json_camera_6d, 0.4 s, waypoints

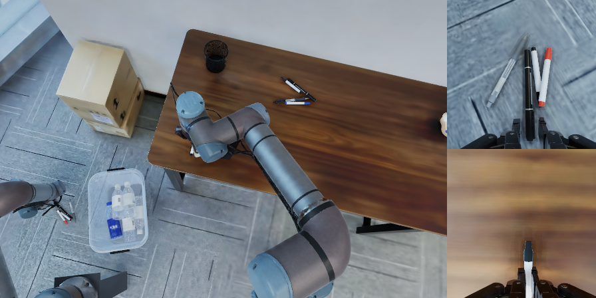R -105 -29 1142, -5 30 95, 97 22 -2, 9. L -943 301 1748, 11 42 90, -66 71 -25, 24. Camera 1854, 5 -29 -96
{"right": {"position": [-0.105, -0.029, 1.142], "rotation": [0.217, -0.927, 0.305, 0.975, 0.222, -0.019], "gripper": 0.009}, "left": {"position": [-0.943, 0.301, 1.748], "rotation": [0.747, 0.563, -0.353, -0.656, 0.712, -0.252], "gripper": 0.024}}

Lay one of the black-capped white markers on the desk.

{"right": {"position": [-0.105, -0.026, 1.154], "rotation": [0.216, -0.928, 0.305, 0.975, 0.221, -0.019], "gripper": 0.000}, "left": {"position": [-0.948, 0.311, 1.777], "rotation": [0.768, 0.532, -0.356, -0.628, 0.734, -0.258], "gripper": 0.025}}
